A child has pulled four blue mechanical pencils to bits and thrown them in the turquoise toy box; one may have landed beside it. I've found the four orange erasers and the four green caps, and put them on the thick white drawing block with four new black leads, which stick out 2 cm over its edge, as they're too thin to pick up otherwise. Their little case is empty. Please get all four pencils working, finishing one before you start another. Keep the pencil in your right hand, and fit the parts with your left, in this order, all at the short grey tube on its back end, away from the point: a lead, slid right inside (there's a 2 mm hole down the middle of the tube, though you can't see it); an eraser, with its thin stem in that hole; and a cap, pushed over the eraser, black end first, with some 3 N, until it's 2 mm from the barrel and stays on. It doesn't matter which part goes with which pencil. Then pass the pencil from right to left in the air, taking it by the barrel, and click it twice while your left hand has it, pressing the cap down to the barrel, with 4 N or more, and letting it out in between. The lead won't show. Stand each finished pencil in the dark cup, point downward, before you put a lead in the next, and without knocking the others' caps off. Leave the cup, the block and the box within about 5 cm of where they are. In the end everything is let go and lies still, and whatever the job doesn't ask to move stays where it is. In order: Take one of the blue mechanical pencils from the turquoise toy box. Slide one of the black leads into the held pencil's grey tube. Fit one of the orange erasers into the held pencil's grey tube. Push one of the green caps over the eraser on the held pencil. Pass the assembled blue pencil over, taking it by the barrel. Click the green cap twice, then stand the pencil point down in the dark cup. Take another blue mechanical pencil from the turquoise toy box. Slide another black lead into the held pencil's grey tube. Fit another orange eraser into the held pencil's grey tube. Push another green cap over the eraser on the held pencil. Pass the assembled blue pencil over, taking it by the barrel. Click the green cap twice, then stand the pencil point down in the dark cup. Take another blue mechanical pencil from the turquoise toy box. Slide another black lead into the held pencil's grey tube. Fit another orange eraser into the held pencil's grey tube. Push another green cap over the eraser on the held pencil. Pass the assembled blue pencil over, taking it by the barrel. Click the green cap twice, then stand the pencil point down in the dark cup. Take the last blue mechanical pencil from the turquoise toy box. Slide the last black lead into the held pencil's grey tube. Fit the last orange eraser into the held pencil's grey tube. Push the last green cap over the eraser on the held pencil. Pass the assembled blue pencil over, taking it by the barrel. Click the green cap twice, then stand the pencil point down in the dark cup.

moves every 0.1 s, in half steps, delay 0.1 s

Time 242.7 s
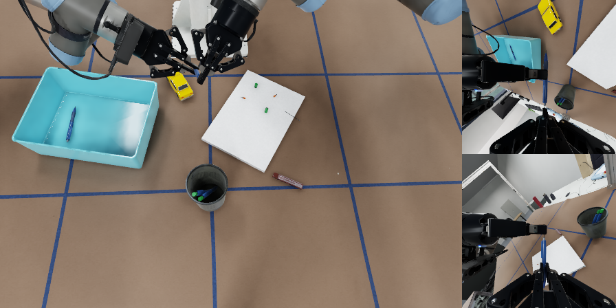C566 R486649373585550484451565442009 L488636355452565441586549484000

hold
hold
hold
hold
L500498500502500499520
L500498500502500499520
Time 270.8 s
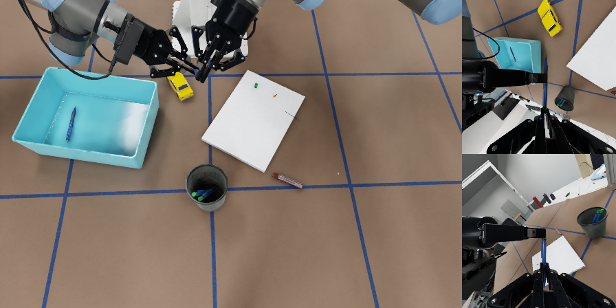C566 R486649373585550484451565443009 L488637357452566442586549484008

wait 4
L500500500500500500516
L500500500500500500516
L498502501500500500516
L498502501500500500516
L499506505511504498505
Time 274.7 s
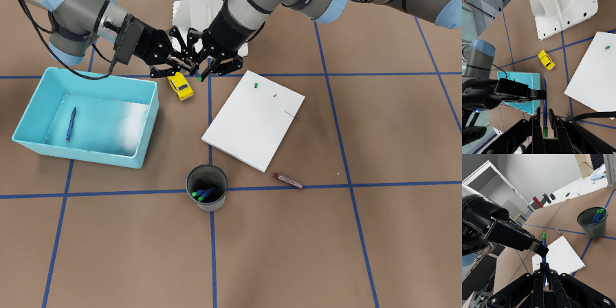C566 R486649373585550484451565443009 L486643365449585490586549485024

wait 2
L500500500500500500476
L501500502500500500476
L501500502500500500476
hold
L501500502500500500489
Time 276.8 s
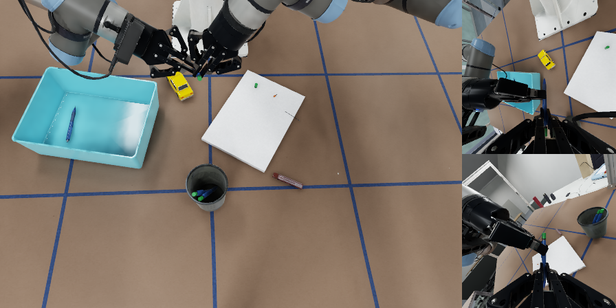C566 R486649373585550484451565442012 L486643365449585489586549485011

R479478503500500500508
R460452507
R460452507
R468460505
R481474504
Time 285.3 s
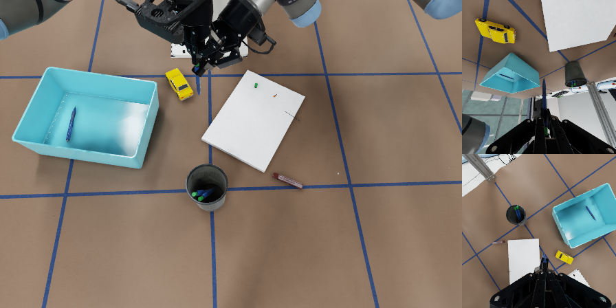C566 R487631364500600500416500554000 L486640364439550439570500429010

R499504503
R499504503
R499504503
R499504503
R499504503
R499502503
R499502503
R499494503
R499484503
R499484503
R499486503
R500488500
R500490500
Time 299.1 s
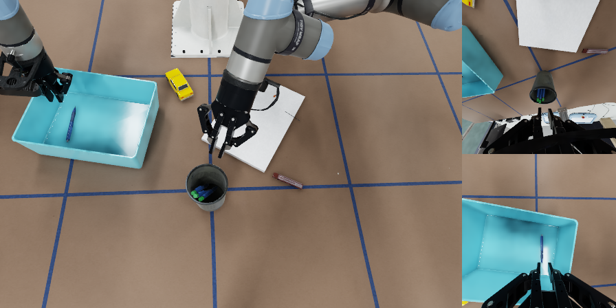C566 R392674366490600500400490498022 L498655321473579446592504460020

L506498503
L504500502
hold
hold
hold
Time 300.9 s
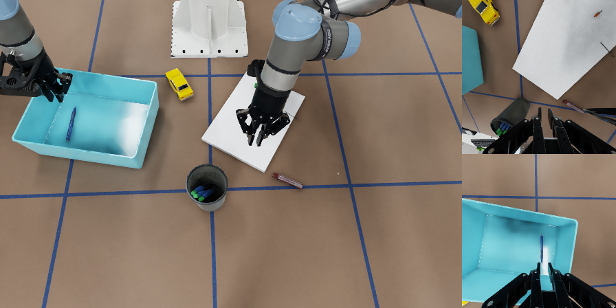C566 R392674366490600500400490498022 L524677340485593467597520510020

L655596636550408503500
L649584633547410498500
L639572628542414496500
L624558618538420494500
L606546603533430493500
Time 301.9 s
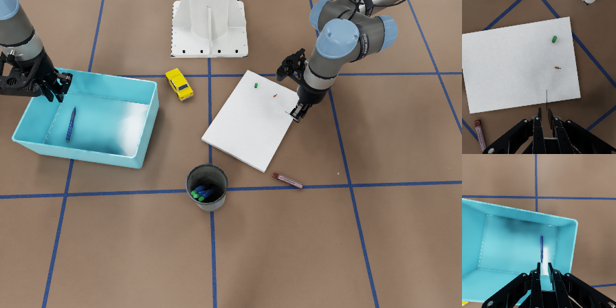C566 R392674366490600500400490498022 L560696370500600499562501579020

L502502508
L500502504
L499500503
L499500503
hold
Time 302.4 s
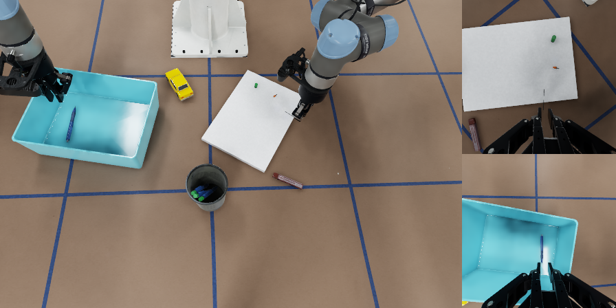C566 R392674366490600500400490498022 L561697372500600500560500580020

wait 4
R501530497
R498594492
R492658493
R488674495
R490640499
R491592501
R496552500
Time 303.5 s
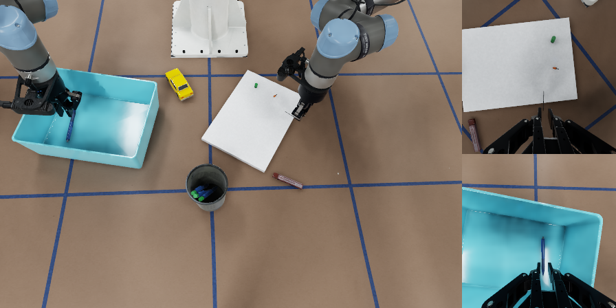C566 R391693365490600500401490498022 L561697372500600500560500580020

R498526501
R500512500
R503506501
hold
hold
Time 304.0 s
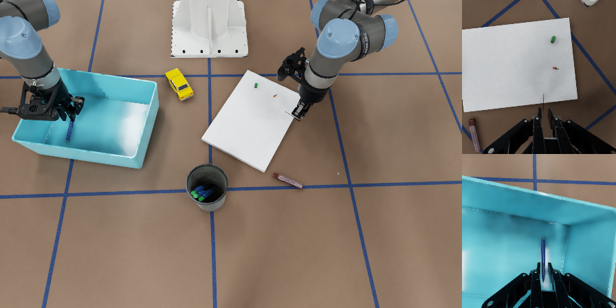C566 R390698365490600500401490498022 L561697372500600500560500580020

hold
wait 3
R498500501500500500495 L500502500
R497502499500500500495 L499504498
R498504501500500500495 L499506498
R497506499 L497508499
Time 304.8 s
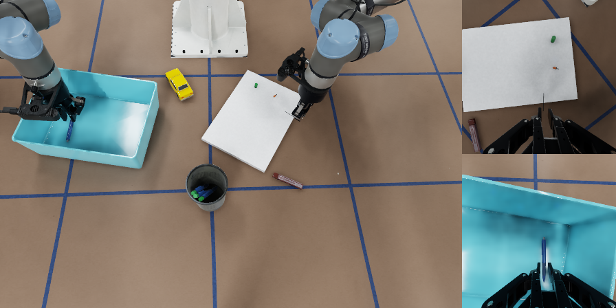C566 R391698365490600500400490498020 L561697372501600500560500580020

R497508499 L497508499
R497510499 L497508499
R498510501 L496508500
R498510501 L496508500
R498510501 L496508500
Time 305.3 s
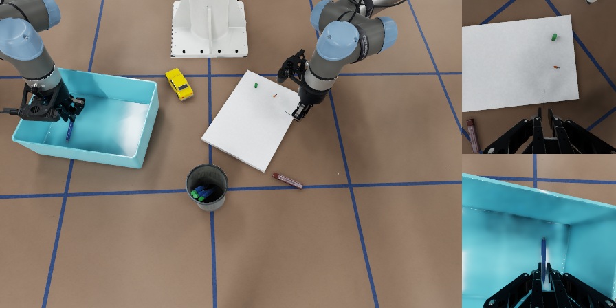C566 R390699365490600500401490498017 L561698371501600500560500580020

R498508501 L496508500
R500508500 L496508500
R500508500 L497508502
R499508498 L497508502
R499508498 L497508502
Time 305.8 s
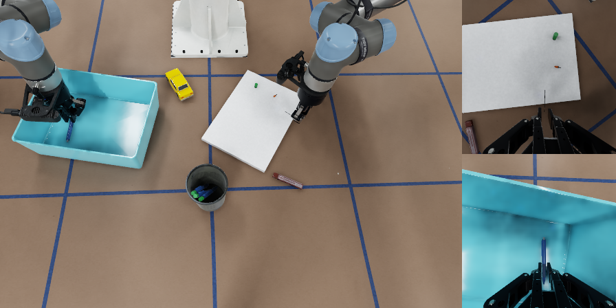C566 R390700365490600500401490498017 L561699371501600500560500580020

R497510499 L497508502
R498510501 L497508502
R498510501 L497508502
R498510501 L497508502
R500510500 L497508502
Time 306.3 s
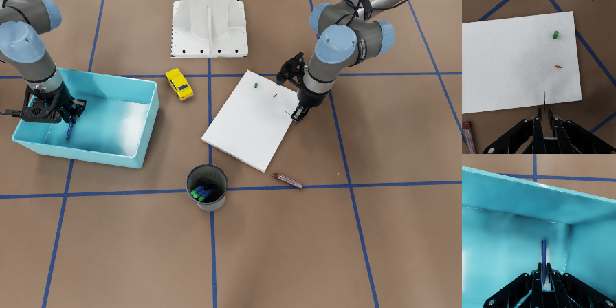C566 R390701365490600500400490498017 L561700371501600500560500580020

R499510498 L497510502
R499510498 L497510502
R499508498 L497508502
R500506500 L497504502
L497502502
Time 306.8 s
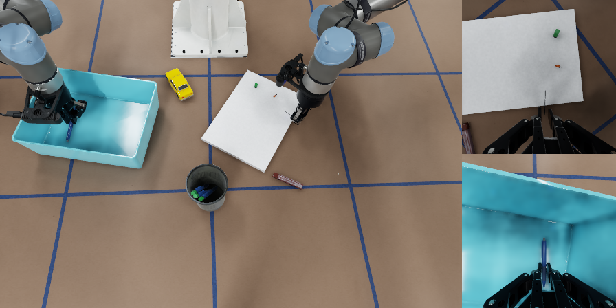C566 R390702365490600500401490498017 L561701371501600500560500580020

L497502502
L497500502
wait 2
R500500500500500500483 L498500501500500500480
R500500500500500500483 L500500500500500500480
R500498500500500500483 L500500500500500500480
hold
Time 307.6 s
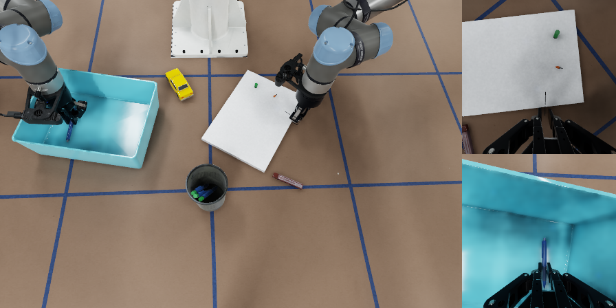C566 R390703365490600500400490498013 L560702371500600500560500580012

R500498500500500500491 L500500500500500500495
R500498500500500500491
R500500500500500500491
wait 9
R500478500 L489466493492508502500
R503458501 L479434487486516504500
R504436500 L458406476476526507500
R504422500 L442392469467534507500
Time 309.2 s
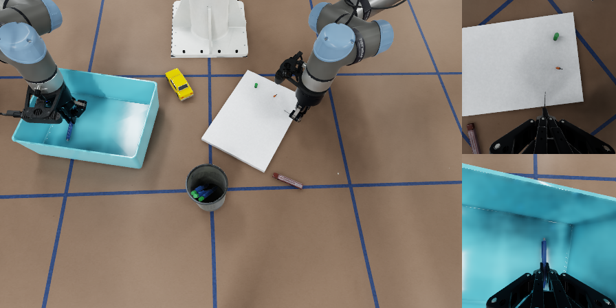C566 R391701365490600500400490498009 L559698371500600497562502578000

R504410500 L424382461462538510500
R505402501 L409376455458542511500
R505396501 L396374452456542512500
R507392500 L384370447456544512500
R507390500499498494491 L377370447458542511500
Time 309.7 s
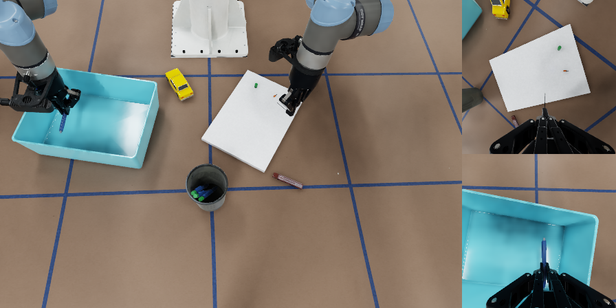C566 R392687365490600500400490498009 L547681365492597479575520563000

R504416500499498494491 L404400458467532507500
R505416501496494489491 L402402459467532507500
R540412502490488476491 L398402460467532507500
R575404505486484464491 L384394456464534509500
R611394507480478454491 L373386453462538510500
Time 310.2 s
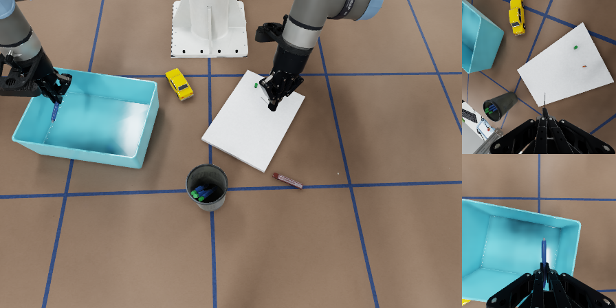C566 R394673365496600498400496496009 L532665358483591463584533542000

R631390510479476448491 L366382453459540510500
R604414509483482459491 L396408463468530509500
R610414510482480457491 L395410466467532507500
R615412512484480456491 L393410467466534508500
R623408512481478451491 L384406468461538509500
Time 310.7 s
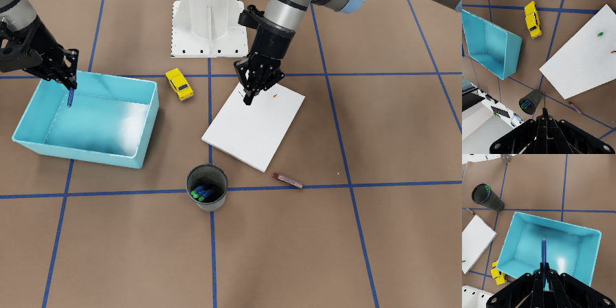C566 R411659366520597489403518484009 L514650352470582451588543519000

R628404514479476448491 L379402471458540511500
R628402514477474444491 L378402476459540510500
R627402512476474442491 L377404483462536510500
R596426509481480455491 L409426490473526506500
R564452507487486470491 L437450495481518504500
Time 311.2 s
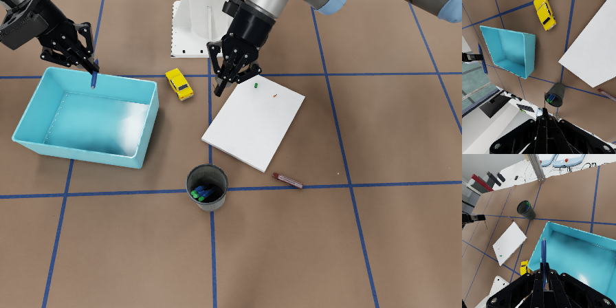C566 R429645368547587483414540469009 L496635348456570443587549492000

R535472505494492482491 L464472498489510502500
R518486503498496492491 L483486498496504500500
R508494502 L493494500
R503498501 L496498500
hold
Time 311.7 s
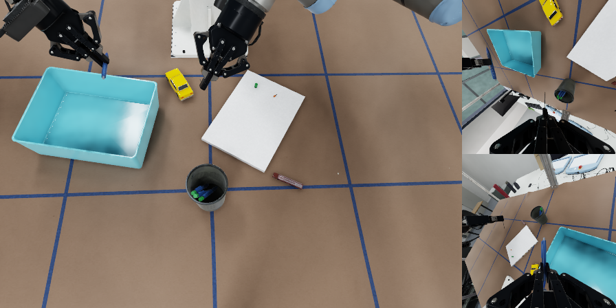C566 R435640368556581482420548464009 L490630347452566442586549485000

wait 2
R512506497499498498491
R549516492494494490491
R602530489488486479491
R662542492481480467491
R709546501479476456491
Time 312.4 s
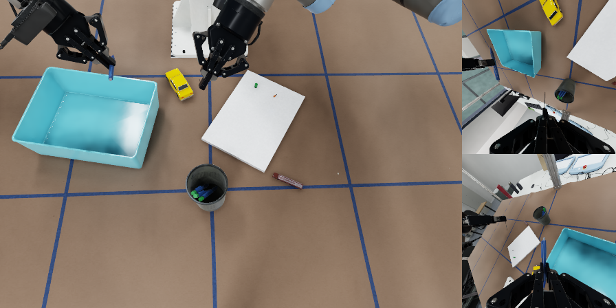C566 R441642368560578482423550461009 L490630347452566442586549485000

R740544515477474449491
R744536530480476445491
R724526539483480447491
R675516539488486459491
R617508529493490472491
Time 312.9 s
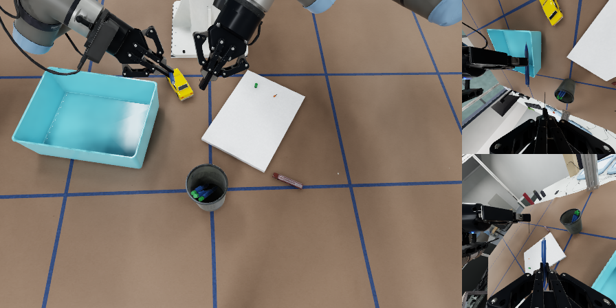C566 R474648370579558483443562446009 L490631347452566442586549485000

R569504520495494484491
R537502511498498492491
R517500506
R508500502
hold
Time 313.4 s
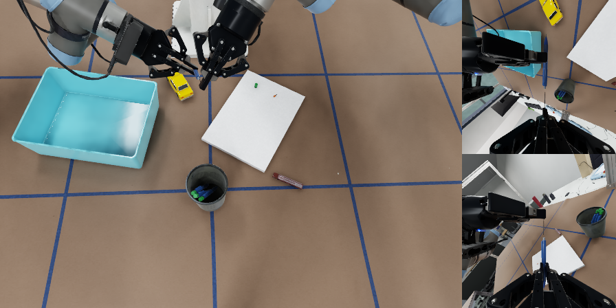C566 R486649373585550484451566443009 L490631347452566442586549485000

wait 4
L501500502
L500500504498498501500
L500502504496498500500
L501502506
L500502507
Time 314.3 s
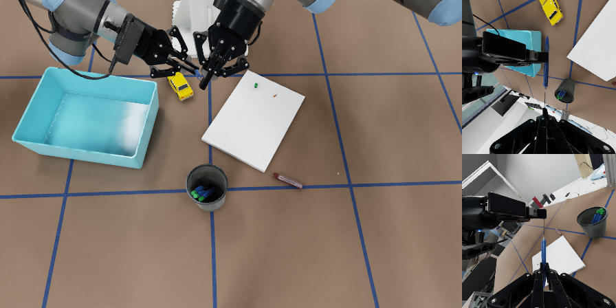C566 R486649373585550484451566443009 L490631348452565441586549485000

L500504507
L500504507
L500504507
L498504508
L498504508
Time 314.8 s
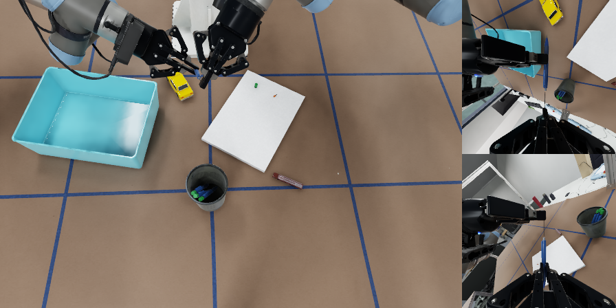C566 R486649373585550484451566443009 L490631349452565440586549485000

L498506508
L498506508
L499506505
L499504505
L499502503
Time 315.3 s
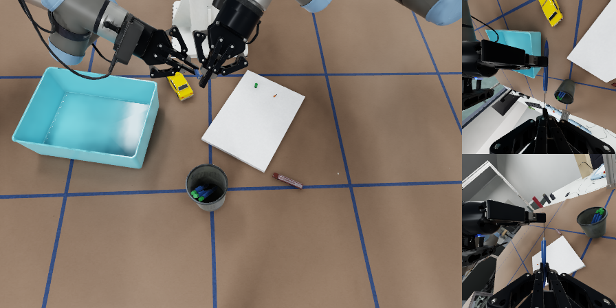C566 R486649373585550484451566443009 L490632350452565440586549484000

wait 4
L497508511
L493524532
L490530543
L493526539
L495518528
L497510515
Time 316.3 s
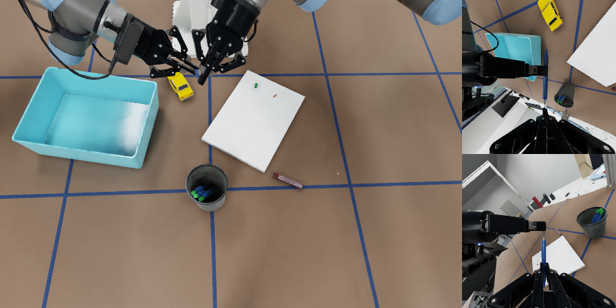C566 R486649373585550484451566443009 L489635354452565440586549485000

L498506508
L498502504
hold
hold
hold
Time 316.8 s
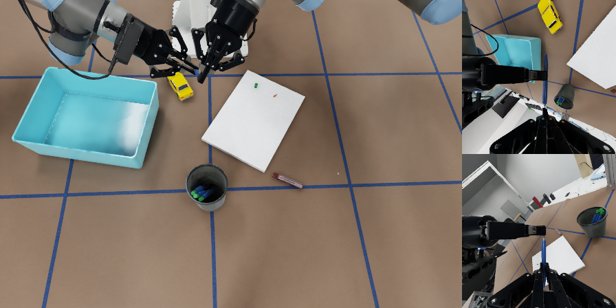C566 R486649373585550484451566443009 L488636356452565440586549485000

hold
L502500499500500500520
L502500499500500500520
L502498499500500500520
L502498499500500500519
L522468515500500500505
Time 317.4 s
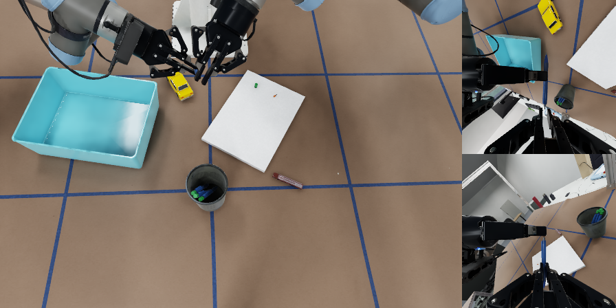C566 R486649373585550484451566443009 L488636356452565440586549485018

L543436530
L540442530
L533454525
L521474516
L511488507
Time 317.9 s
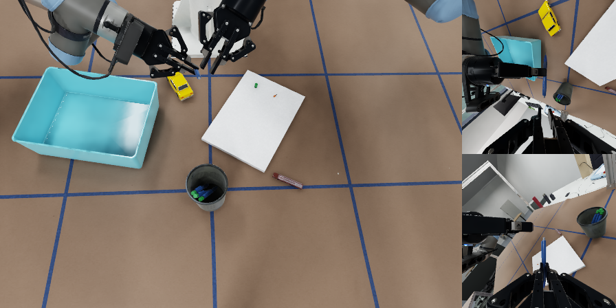C566 R486649373585550484451566443009 L493629359452564440586549484020

L505496504
L504500502
hold
hold
hold
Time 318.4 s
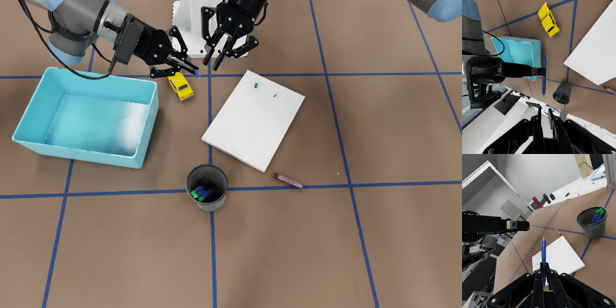C566 R486649373585550484451566443009 L494628359452565440586549485020

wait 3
L501512502500502496500
L512544509502510483500
L529592522506522466500
L555646540512538445500
L585694559519552429500
L617730578525566416500
L600684565521554432500
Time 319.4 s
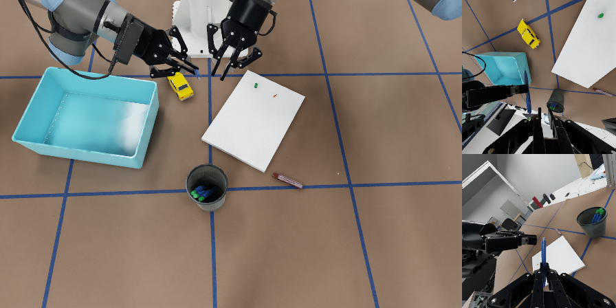C566 R486649373585550484451566443009 L499644364459576449591532474020

L622694579529560430500
L641694592534564432500
L617652573529550446500
L634654587536554447500
L642644593540554449500
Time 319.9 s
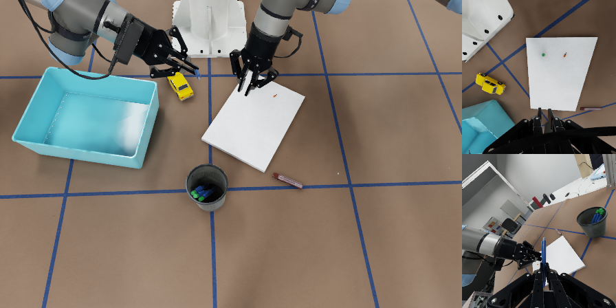C566 R486649373585550484451566443009 L517673376478593472585505448020

L650638598544554452500
L640620594543550459500
L613590575535538468500
L577556550523526480500
L547532528515514489500
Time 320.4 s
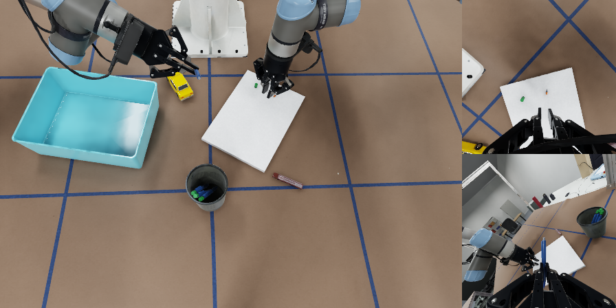C566 R486649373585550484451566443009 L537692389496600495569499428020

L524516514508508493500
L512506505503504498500
L505502501
hold
hold
